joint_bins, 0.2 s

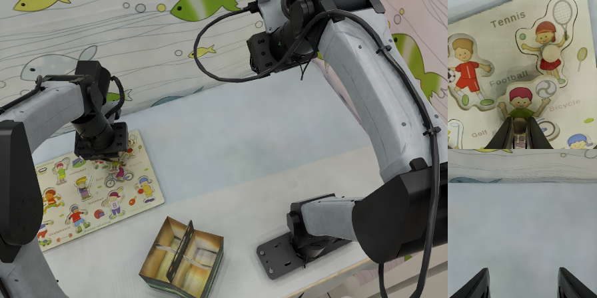R joints -9 67 74 -64 -5 -7, 283 -259 258, 56 0 -83, -1 -100 0, 50. L joints -25 111 78 -51 0 -7, 343 73 48, 10 -4 -99, -30 -96 1, 11. Camera -120 11 709, 48 -22 -85, -41 -91 0

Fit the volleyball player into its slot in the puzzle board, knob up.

128 128 128 128 128 128 129 142 120 117 139 128 130 0
